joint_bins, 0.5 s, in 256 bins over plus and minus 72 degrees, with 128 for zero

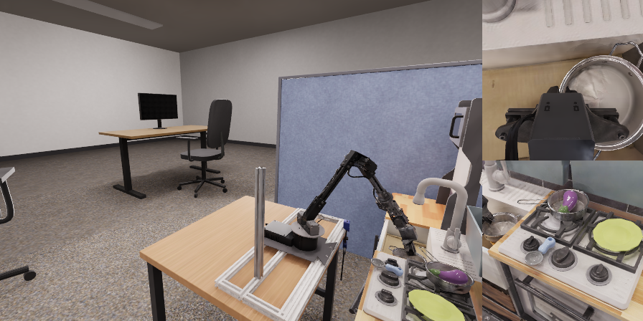R joints 49 35 14 -41 32 88, 295 260 -34, 44 -3 -90, -9 -100 -1, 9. Camera 262 -714 477, -59 77 -22, 79 61 0

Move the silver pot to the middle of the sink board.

135 129 112 141 143 120 0
